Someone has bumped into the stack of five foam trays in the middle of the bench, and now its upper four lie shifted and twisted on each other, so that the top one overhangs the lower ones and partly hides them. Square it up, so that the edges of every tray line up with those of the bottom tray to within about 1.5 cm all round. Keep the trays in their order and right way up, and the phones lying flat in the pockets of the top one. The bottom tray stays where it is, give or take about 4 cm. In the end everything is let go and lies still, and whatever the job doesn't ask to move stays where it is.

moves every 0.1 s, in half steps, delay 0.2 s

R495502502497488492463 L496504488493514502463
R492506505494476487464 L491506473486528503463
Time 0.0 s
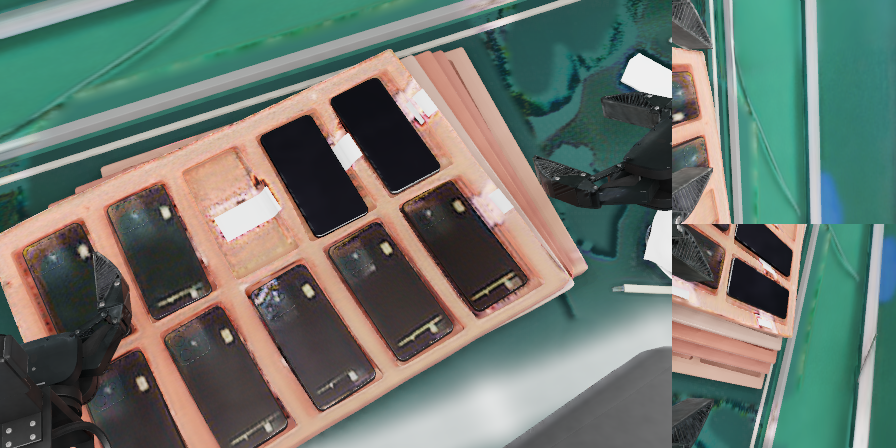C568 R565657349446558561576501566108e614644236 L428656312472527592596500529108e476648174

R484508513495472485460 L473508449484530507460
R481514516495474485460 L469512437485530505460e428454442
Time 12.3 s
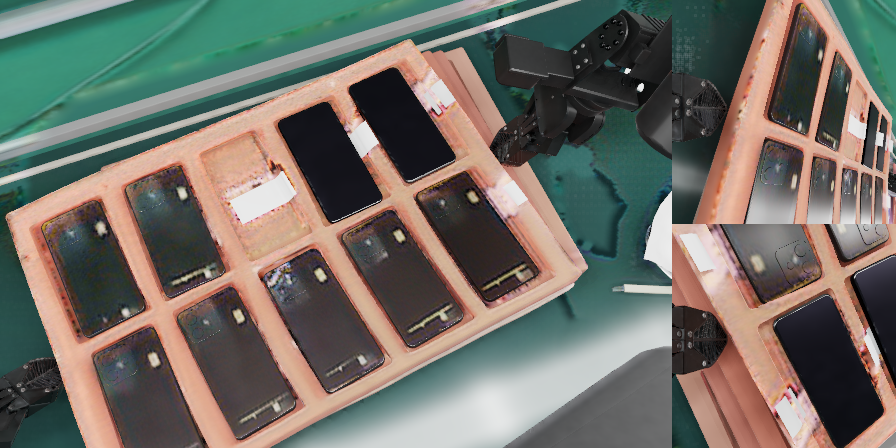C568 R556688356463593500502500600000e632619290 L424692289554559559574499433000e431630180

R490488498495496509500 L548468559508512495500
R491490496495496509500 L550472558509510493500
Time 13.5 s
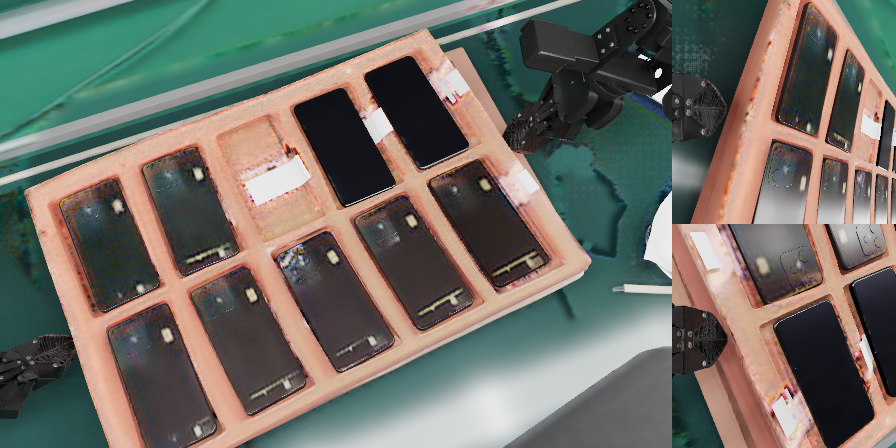C568 R561689361458591499499501600000e633617290 L424693296552566553572499430000e429630187

R509514504498496506500 L501500503489502513500
R506512502499498504500 L501500503492502510500
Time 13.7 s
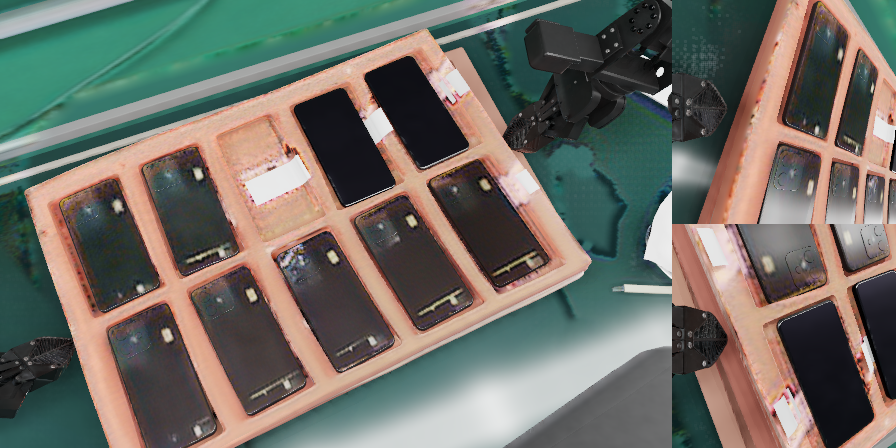C568 R561690362456590498495500600000e634617289 L423694295549572549572499431000e427629187

R504514501500496504500 L498508499489500511500
R506518500499496504500 L501506503489500513500
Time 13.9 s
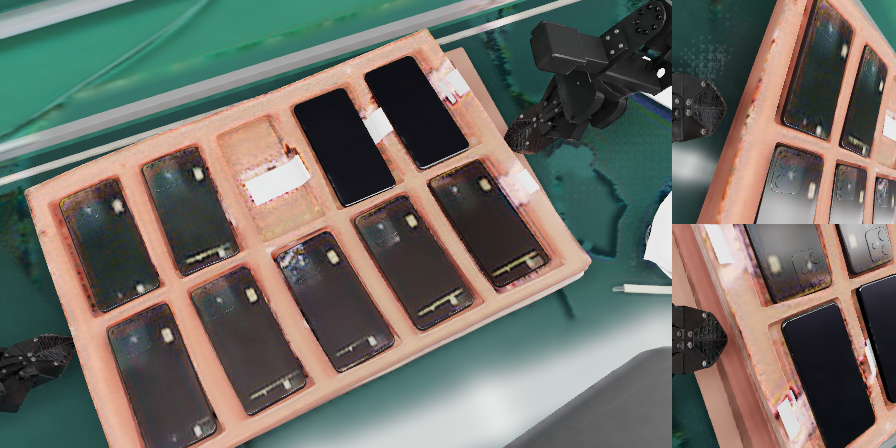C568 R561691362454589496493500600000e633618289 L424695295546576546572499430000e426628188

R506518500499496504500 L501506503489500513500
R504512501 L499500502495502507500
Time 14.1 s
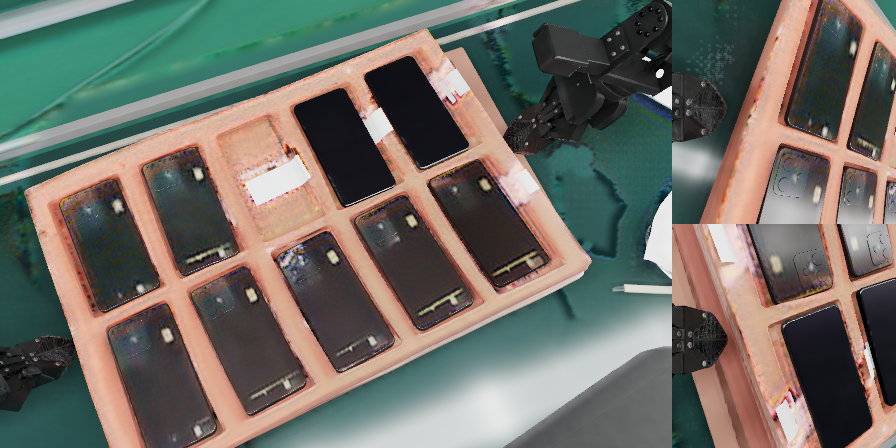C568 R561692362453588496491500600000e633618289 L423696295543580543572499430000e426627189

R504506501
R504502501
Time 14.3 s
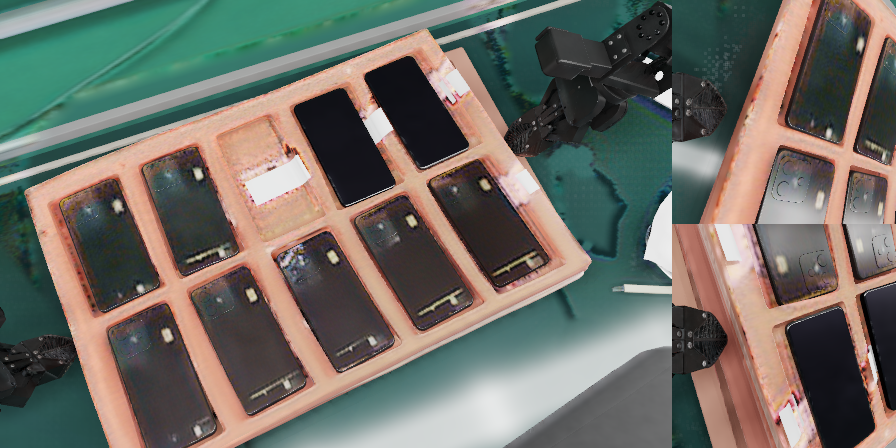C568 R561693362452587495489500599000e633619289 L424696295540582540572500430000e425627190

R504502501
R504502501
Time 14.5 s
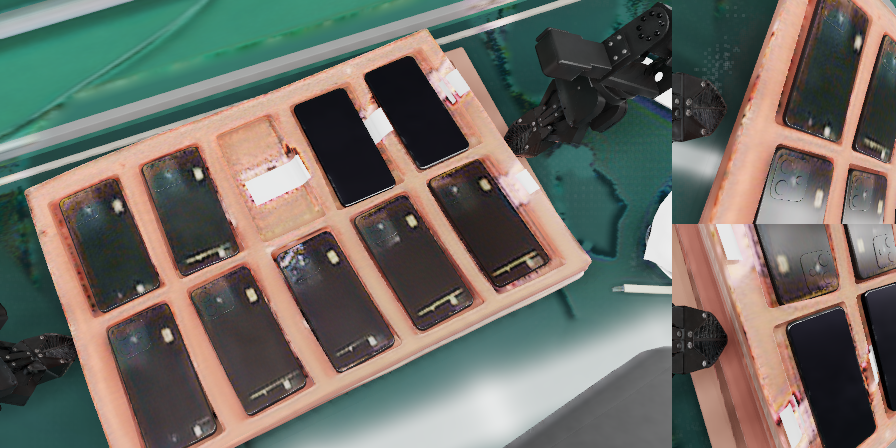C568 R561693362452587495489500599000e633619289 L424696295540583540571500430000e425627190

R504502501
R504502501
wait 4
R489502496 L511502504
R478504489 L522504511
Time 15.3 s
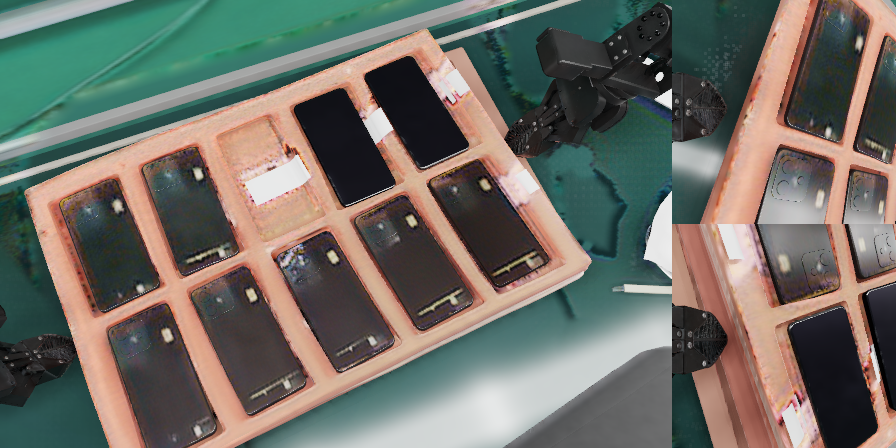C568 R562694362452587494489500599000e633619289 L423696295540583540571500430000e425627190

R468498483499496504500 L535498516501502498500
R468492483500494506500 L539490515504504495500
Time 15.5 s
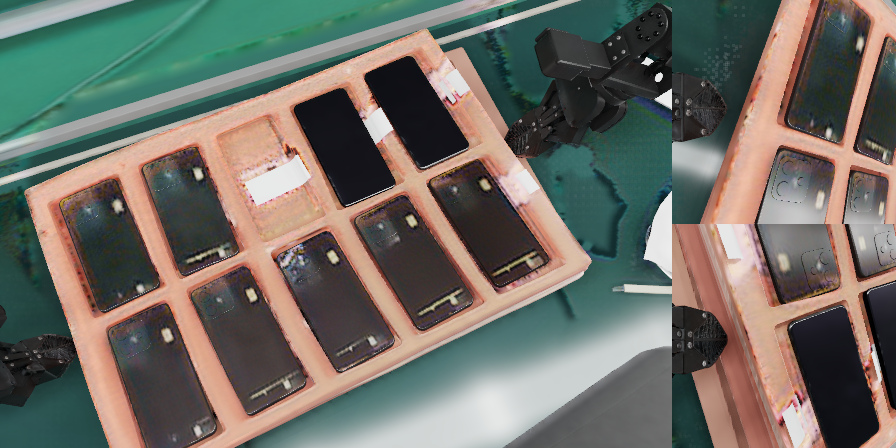C568 R561694361452588495490501599000e633619289 L424696295539583540572500430000e425627190

R465488484499494508500 L534488513504506495500
R460486480498494510500 L539484515507506494500
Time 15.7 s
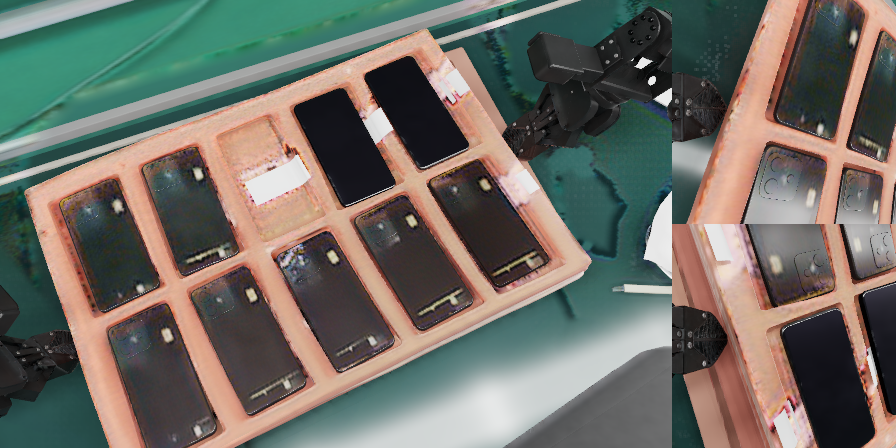C568 R560694361452588494490501599000e632620289 L426696296540583540572499430000e426628191

R459482480498494510500 L540478518507508494500
R454476480498492510500 L544474519507508492500
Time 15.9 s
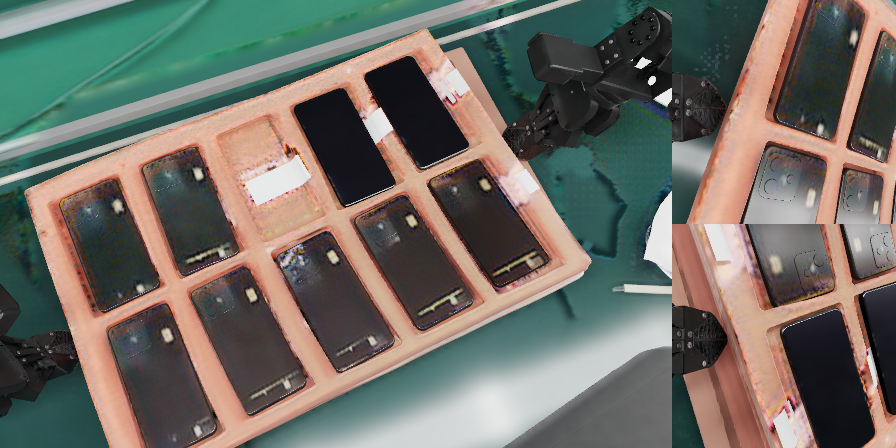C568 R560694361452588494490501599000e632620289 L426696296539583540572499430000e426628191

R454472480498490512500 L544468519507508492500
R454466480499490513500 L544460519507508492500
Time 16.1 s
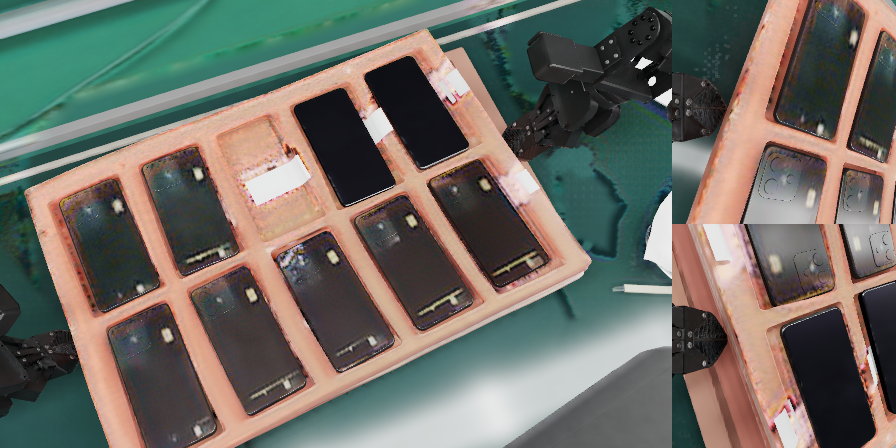C568 R560694361452588495490501600000e632620289 L426696296539583540572500430000e426628191

R465470491499492513500 L553462535507510492500
R476474501500494511500 L560468551507512492500
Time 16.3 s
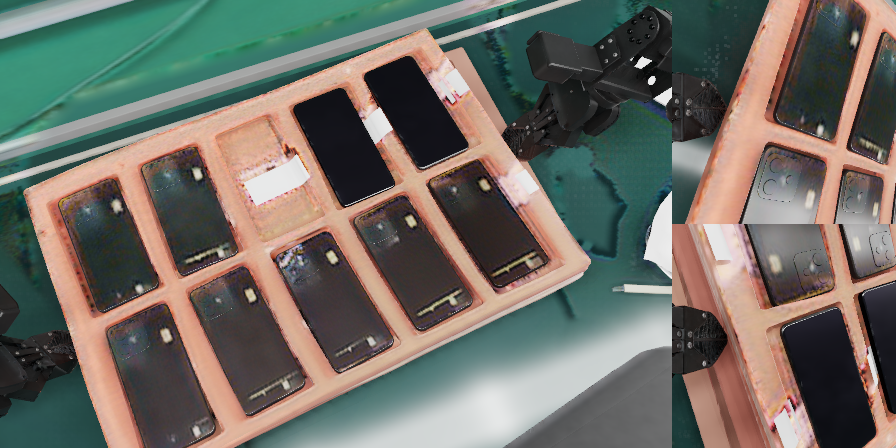C568 R559694361452588494490501600000e632620289 L426696296539583540572499431000e426628191

R484478507498496510500 L567472560510514491500
R484476509500496511500 L569476559508514490500
